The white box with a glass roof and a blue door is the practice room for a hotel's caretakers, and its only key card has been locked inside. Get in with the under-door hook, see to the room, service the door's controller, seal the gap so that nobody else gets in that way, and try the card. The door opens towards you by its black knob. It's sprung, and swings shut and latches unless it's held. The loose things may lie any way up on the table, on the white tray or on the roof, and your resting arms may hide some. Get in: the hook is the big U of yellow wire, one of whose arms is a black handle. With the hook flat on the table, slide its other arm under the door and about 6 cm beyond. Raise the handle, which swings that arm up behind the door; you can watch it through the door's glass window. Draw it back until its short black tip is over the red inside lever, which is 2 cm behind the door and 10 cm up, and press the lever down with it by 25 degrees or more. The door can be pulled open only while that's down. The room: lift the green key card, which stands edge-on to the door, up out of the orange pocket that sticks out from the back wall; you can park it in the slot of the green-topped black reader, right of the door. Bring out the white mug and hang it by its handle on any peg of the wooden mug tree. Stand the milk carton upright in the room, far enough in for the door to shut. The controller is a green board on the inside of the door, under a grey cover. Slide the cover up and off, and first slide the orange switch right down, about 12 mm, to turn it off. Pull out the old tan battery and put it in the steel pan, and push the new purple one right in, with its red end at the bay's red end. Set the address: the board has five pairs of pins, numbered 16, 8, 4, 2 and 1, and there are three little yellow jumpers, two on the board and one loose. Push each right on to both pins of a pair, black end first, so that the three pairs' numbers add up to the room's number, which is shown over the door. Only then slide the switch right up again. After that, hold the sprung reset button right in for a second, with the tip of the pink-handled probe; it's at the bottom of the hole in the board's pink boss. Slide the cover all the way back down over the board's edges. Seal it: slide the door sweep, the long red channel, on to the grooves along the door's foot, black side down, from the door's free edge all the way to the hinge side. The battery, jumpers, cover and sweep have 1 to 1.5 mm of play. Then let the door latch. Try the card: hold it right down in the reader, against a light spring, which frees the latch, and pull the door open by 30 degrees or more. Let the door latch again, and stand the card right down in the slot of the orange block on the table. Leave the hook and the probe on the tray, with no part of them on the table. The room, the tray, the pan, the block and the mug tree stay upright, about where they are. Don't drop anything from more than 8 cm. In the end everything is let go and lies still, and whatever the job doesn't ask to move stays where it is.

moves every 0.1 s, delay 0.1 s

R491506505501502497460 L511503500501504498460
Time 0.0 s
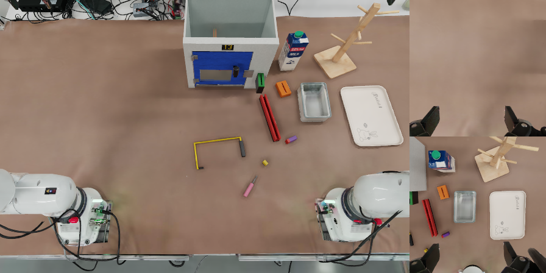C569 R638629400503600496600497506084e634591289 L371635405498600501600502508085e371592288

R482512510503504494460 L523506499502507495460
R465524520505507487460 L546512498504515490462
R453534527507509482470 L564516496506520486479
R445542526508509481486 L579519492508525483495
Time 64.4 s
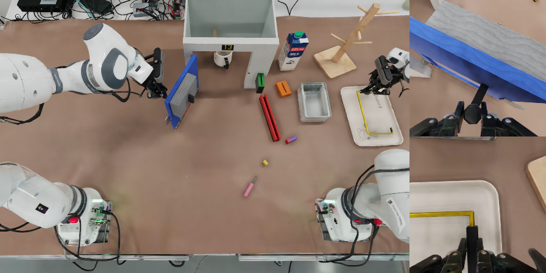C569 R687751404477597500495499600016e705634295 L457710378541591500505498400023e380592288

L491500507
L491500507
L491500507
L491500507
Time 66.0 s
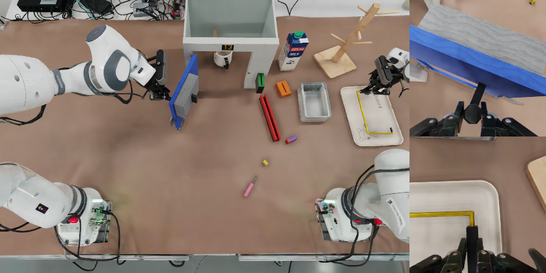C569 R687751404477597500495499600016e705634295 L459710375541591499503497400023e380592288

L490500508
L489500508
L489500508
L489500508
L489500508
L490500508
L490500508
L489500508
L489500508
L489500508
R499507499 L489500508
R498514499 L489500508
R498518498 L489500508
R498520499500500499490 L489500508
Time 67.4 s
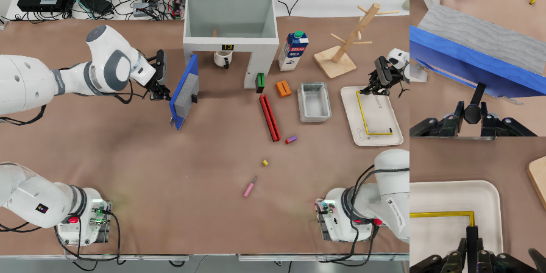C569 R687753403477597500495499600016e705634295 L459710375541591499503497400023e380592288

R499517501 L489500508
R499515504 L489500508
R500513505 L489500508
R501513506 L489500508
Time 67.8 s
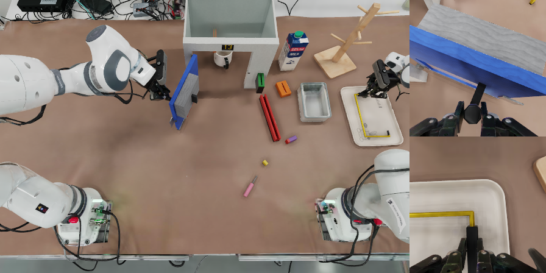C569 R686755402476597499495499600016e705634296 L459710375541591499503497400023e380592288

R501514506 L489500508
R502515506 L489500508
R502514506 L489500508
R502512506 L489500508
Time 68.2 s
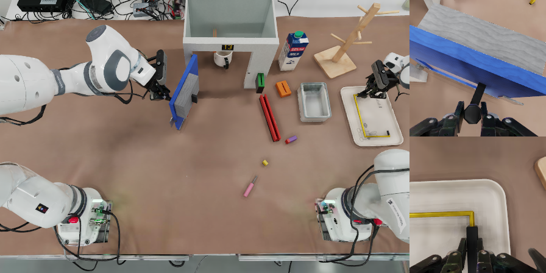C569 R686756402476597499495499600016e705634296 L459710375541591499503497400023e380592288

R502511506501500498518 L489500508
R502511506501500498518 L489500508
R502511506501500498518 L489500508
R502510505501500498510 L489500508
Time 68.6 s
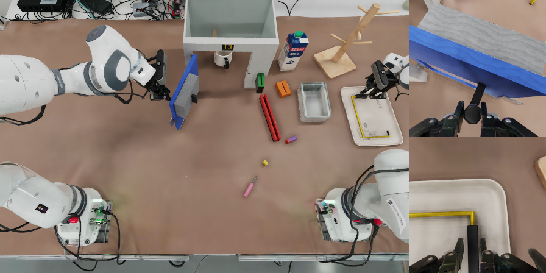C569 R686757402476597500495499600029e705635296 L459710375541591499503497400023e380592288

R502509505 L489500508
R501508505 L489500508
R501506505 L489500508
R502505505 L489500508
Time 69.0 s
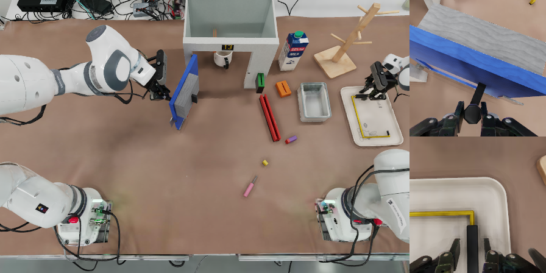C569 R686758402477597500494498600033e705636296 L459710375541591499503497400023e380592288

R502505505 L489500508
R502504504 L489500508
R501504504 L489500508
R503496504 L489500508
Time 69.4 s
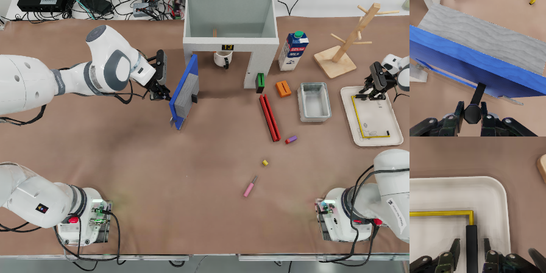C569 R686758402478597500495498600033e705636297 L459710375541591499503497400023e380592288

R505488503 L489500508
R507473503 L489500508
R507460502500499499500 L489500508
R486453499505496494500 L489500508
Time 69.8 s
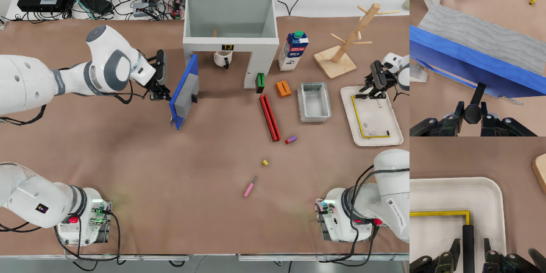C569 R686756404478598502495497600033e705635296 L459710375541591499503497400023e380592288

R465452494509492489500 L489500508
R442457488512489484500 L489500508
R428464481514487479500 L489500508
R425471477512487476500e429420501 L489500508
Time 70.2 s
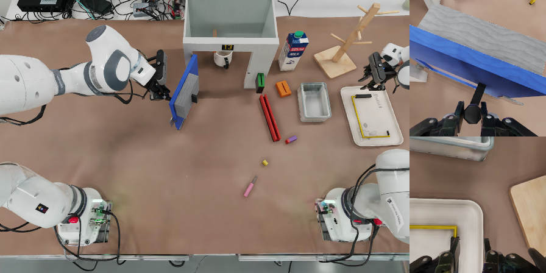C569 R675743409483598513487484598033e701628293 L459710375541591499503497400023e380592288

R428475476510487474500e416419508 L489500508
R437478478505487471500 L489500508
R444479483502488468500 L489500508
R452480490499489467500 L489500508
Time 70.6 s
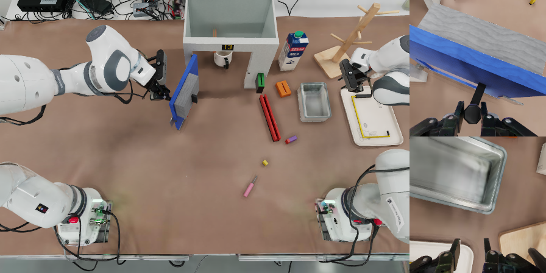C569 R648736404498597523470477593034e686612295 L459710375541591499503497400023e380592288

R458481495497490467500 L489500508
R466483498495491468500 L489500508
R469483501494493471500 L489500508
R474482505494495476500 L489500508
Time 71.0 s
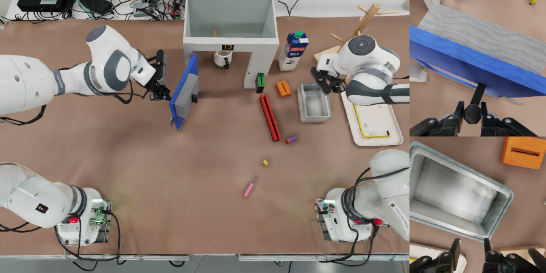C569 R630733401522595521453492588034e666602303 L459710375541591499503497400023e380592288

R477483506493496479500 L489500508
R479485506493497481500 L489500508
R479486505492498482500 L489500508
R473487503493497484500 L489500508
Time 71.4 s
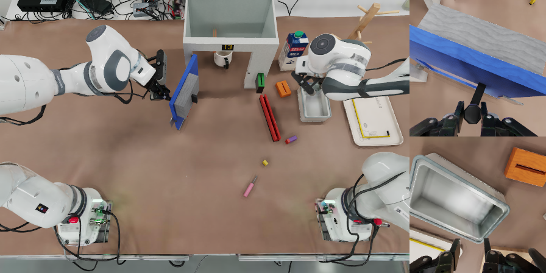C569 R621730401541589518447507584034e654601311 L459710375541591499503497400023e380592288

R466488502494496485500 L489500508
R459490500495495486500 L489500508
R456491500497494486500 L489500508
R451490502502491487500 L489500508
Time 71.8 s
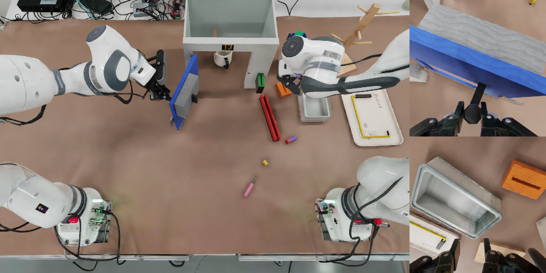C569 R609726401555581518443521579034e645604319 L459710375541591499503497400023e380592288

R448489505507488488500 L489500508
R446488506515485491500e467502505 L489500508
R445487506520483494500e468496495 L489500508
R447486505526481498500 L489500508
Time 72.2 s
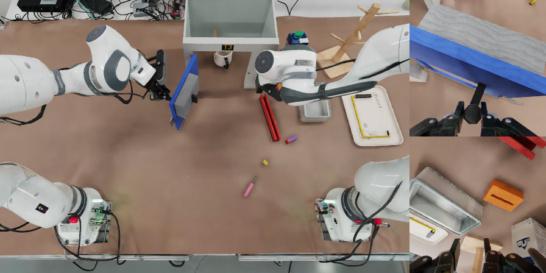C569 R593724401558574533434519573034e638606323 L459710375541591499503497400023e380592288

R450485503530479502500 L489500508
R451484502533477504500 L489500508
R453481501535476504500 L489500508
R451479500535476502500 L489500508
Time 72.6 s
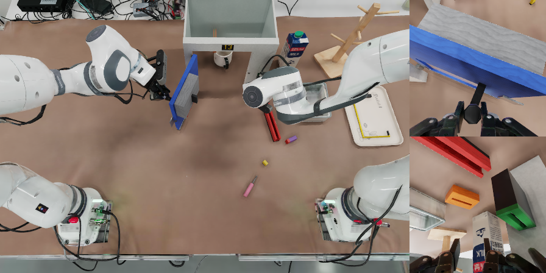C569 R572723403542559569417493556034e630606323 L459710375541591499503497400023e380592288

R447479499534477501500 L489500508
R444479500532479497500 L489500508
R441481501530481496500 L489500508
R440488501525484493500 L489500508
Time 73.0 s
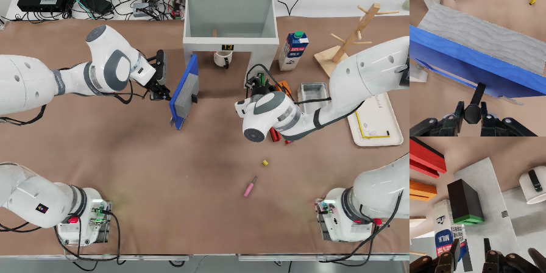C569 R556718402523536590407479532034e622607323 L459710375541591499503497400023e380592288

R441494502521487492500e457533522 L489500508
R443498505518490491500e456536521 L489500508
R443497508517492490500 L489500508
R445496509516493488500 L489500508
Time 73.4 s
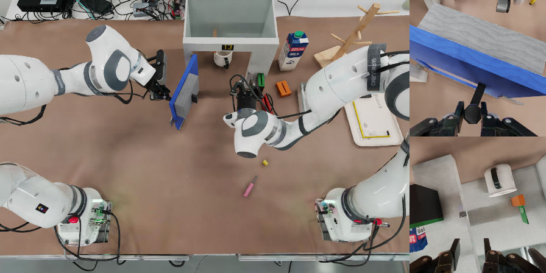C569 R538717400508515599402481511034e611614327 L459710375541591499503497400023e380592288

R447496510515494487500 L489500508
R451496511514495487500 L489500508
R454495513514496487500 L489500508
R464495517512498489500 L489500508
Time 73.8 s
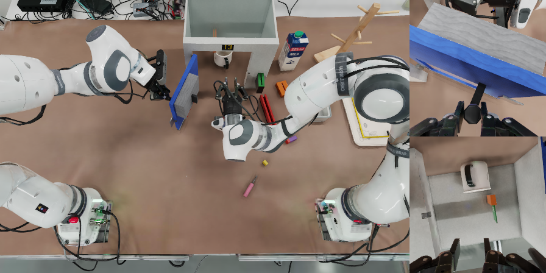C569 R522717401499501600400490499034e601623331 L459710375541591499503497400023e380592288

R473494522510499491500 L489500508
R485494519507501494500 L489500508
R494492515505502496500 L489500508
R498492510504502497500 L489500508
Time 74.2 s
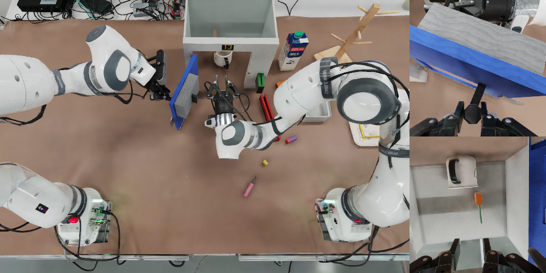C569 R514718404495495600400497495034e595629332 L459710375541591499503497400023e380592288

R499491507504502497500 L489500508
R500491506503502497500 L489500508
R500492506503502497500 L489500508
R500492506503502497500 L489500508
R500492506503502497500 L489500508
R500492506503502497500 L489500508
R500492506503502497500 L489500508
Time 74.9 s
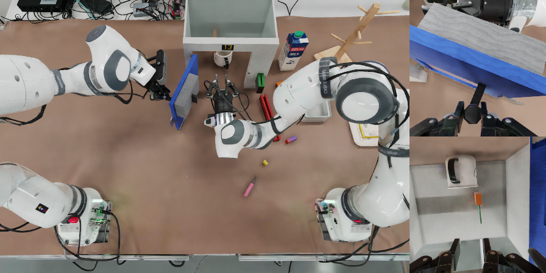C569 R513718405495494600400497495034e595630332 L459710375542591499503497400023e380592288

R500493505503502498500 L489500508
R500495503502501498500 L489500508
R500498501 L489500508
L489500508
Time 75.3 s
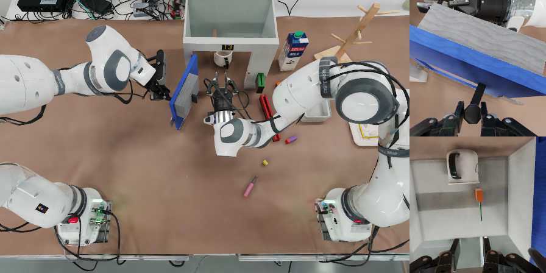C569 R513716406496493600400499496034e595630332 L459710375542591499503497400023e380592288

L489500508
R498499505 L489500508
R497499511502500500500 L489500508
R496500514 L489500508
R497502516 L489500508
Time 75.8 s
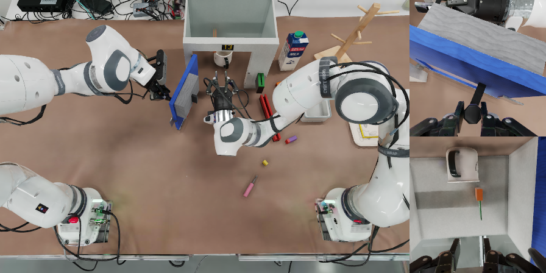C569 R513715408496491600400500496034e595631333 L459710375542591499503497400023e380592288

R497503511 L489500508
R497504506 L489500508
R497503503 L489500508
R497503501 L489500508
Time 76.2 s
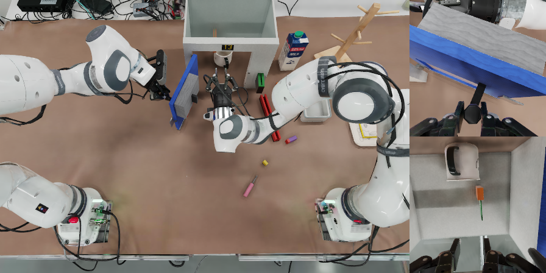C569 R513715411497490599400500497034e595632333 L459710375542591499503497400023e380592288

R497502501 L489500508
R498502501 L489500508
R498502501 L489500508
R498502501 L489500508
R498502501 L489500508
R498502501 L489500508
R499502501 L489500508
L489500508
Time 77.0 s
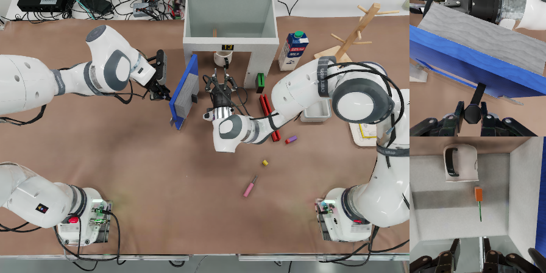C569 R512716411496491599400500496034e595632333 L459710375542591499503497400023e380592288

L489500508
L489500508
L489500508
L489500508
R499499511 L489500508
R498499521 L489500508
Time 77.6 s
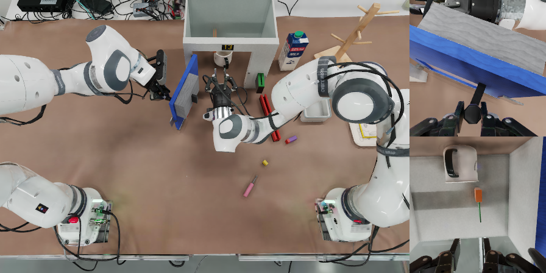C569 R512716411496491600400500496034e595632334 L459710375542591499503497400023e380592288

R496498538 L489500508
R496498550 L489500508
R495499558499502500500 L489500508
R494500561 L489500508
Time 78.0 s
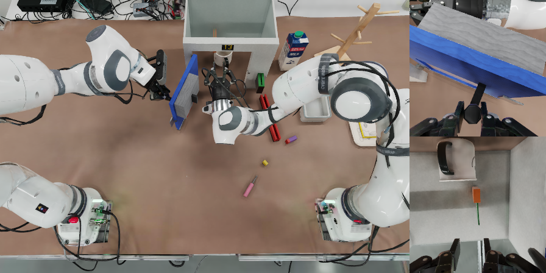C569 R511715421495491599400500495034e595634335 L459710375542591499503497400023e380592288

R493501556 L489500508
R492502550e493521507 L489500508
R491503543e490520504 L489500508
R490502538 L489500508
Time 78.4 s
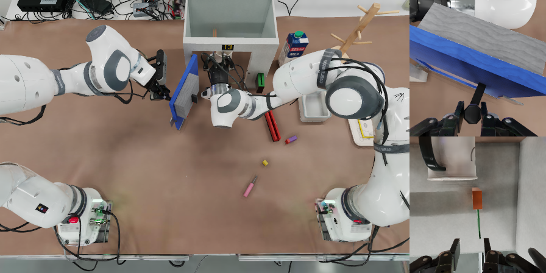C569 R510715438497492600400501497034e596638338 L459710375542591499503497400023e380592288

R489500530 L489500508
R490500525 L489500508
R493501520 L489500508
R495501518 L489500508
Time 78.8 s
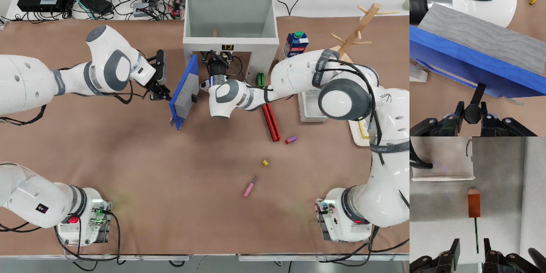C569 R509715447497492600400501497034e595643339 L459710375542591499503497400023e380592288

R496501516 L489500508
R496500515e491507497 L489500508
R496500512e491505496 L489500508
R496499510 L489500508
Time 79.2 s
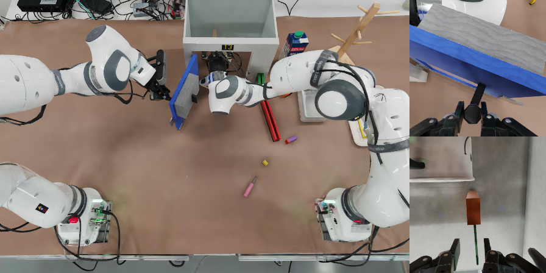C569 R509715452497492600400501497034e594645340 L459710375542591499503497400023e380592288

R497499505 L489500508
R498500503499501503500 L489500508
R500501501499501503500 L489500508
R500501500499502503500 L489500508
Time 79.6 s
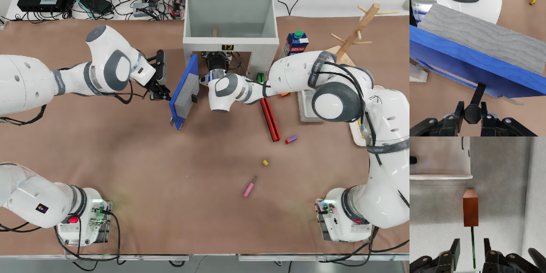C569 R508715454496491599400502496034e593646340 L459710375542591499503497400023e380592288

R500501500499502503500 L489500508
R500501500499502503500 L489500508
R500501500499502503500 L489500508
R501501500499502502500 L489500508
R501501500499502502500 L489500508
R501501500499502502500 L489500508
R502502500499502502500 L489500508
R502502500499502502500 L489500508
R502501500499502502500 L489500508
R502501500499502502500 L489500508
R502501500499502502500 L489500508
R502501500499502502500 L489500508
R502501499499502502466 L489500508
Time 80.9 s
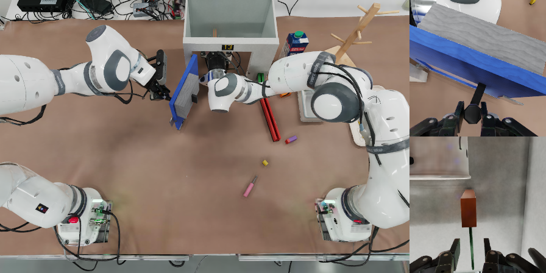C569 R507715454496491599400502496034e592647340 L459710375542591499503497400023e380592288

R502501499499501502466 L489500508
R501501499499501502467 L489500508
R502500500499501502483 L489500508
L489500508
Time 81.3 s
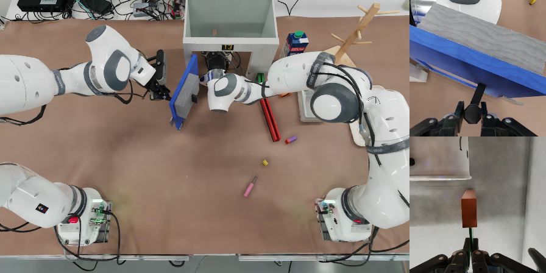C569 R508715454497491600400501497003e592647339 L459710375542591499503497400023e380592288

L489500508
L489500508
L489500508
L489500508
L489500508
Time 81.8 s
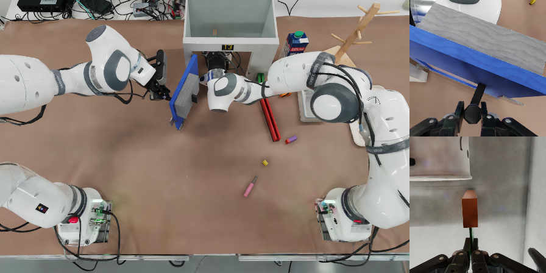C569 R508715455498491600400501498003e592647339 L459710375542591499503497400023e380592288

L489500508
R499495499 L489500508
R499489499 L489500508
R499483499 L489500508
R499477499 L489500508
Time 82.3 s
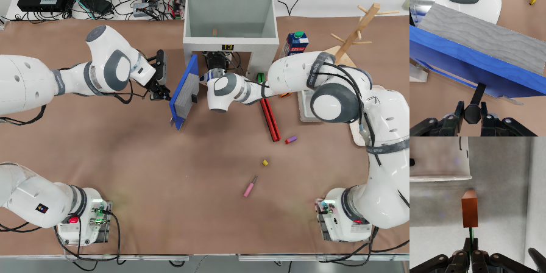C569 R508715455498492600400500498003e592646339 L459710375542591499503497400023e380592288

R499472498 L489500508
R499468498 L489500508
R499466498502498498497 L489500508
R499465497502498498497 L489500508
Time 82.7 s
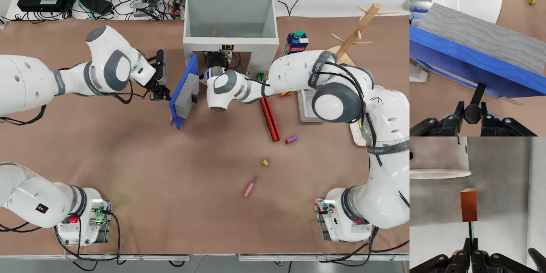C569 R508713455499494600400498499003e592645339 L459710375542591499503497400023e380592288

R499470497502498498497 L489500508
R498475496502498498497 L489500508
R498480496502498498497 L489500508
R498484495502498498497 L489500508
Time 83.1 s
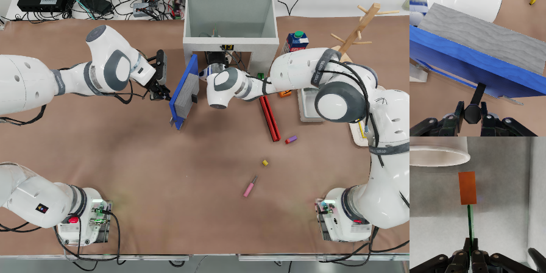C569 R508708456499493600400498499003e593642338 L459710375542591499503497400023e380592288

R499489495501498497497 L489500508
R501493495501499497497 L489500508
R502494496501499497497 L489500508
R503494496501499497497 L489500508
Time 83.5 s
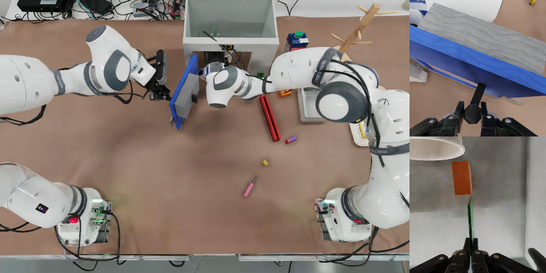C569 R507706455498492600400497498003e593641338 L459710375542591499503497400023e380592288

R503494496501499497497 L489500508
R503494496501499497497 L489500508
R503494496501499497497 L489500508
R503494496501499497497 L489500508
R503495496501499497497 L489500508
R503495496501499497497 L489500508
R503496498 L489500508
R503497499 L489500508
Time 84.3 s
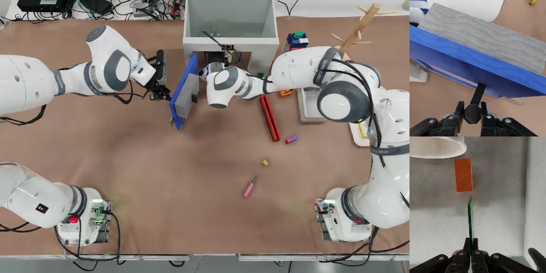C569 R507705455498493600400499498003e593640337 L459710375542591499503497400023e380592288

R502498499 L489500508
R501498500 L489500508
R501498500 L489500508
R501498500 L489500508
R501498500 L489500508
R501498500 L489500508
R501498500 L489500508
R501498500 L489500508
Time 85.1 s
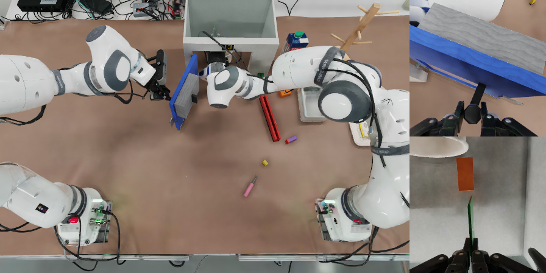C569 R507705454497493600400500497003e594640337 L459710375542591499503497400023e380592288

R502499500 L489500508
L489500508
L489500508
L489500508
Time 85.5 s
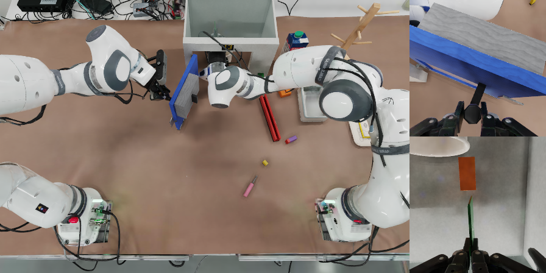C569 R508705455497492600400500497003e594640338 L459710375542591499503497400023e380592288

R500498499 L489500508
L489500508
L489500508
L489500508
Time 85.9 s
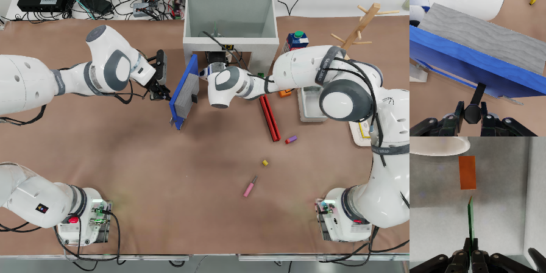C569 R508705454497492600400500497003e594640338 L459710375542591499503497400023e380592288

L489500508
L489500508
L489500508
R502501489 L489500508
R503500478 L489500508
R505500463 L489500508
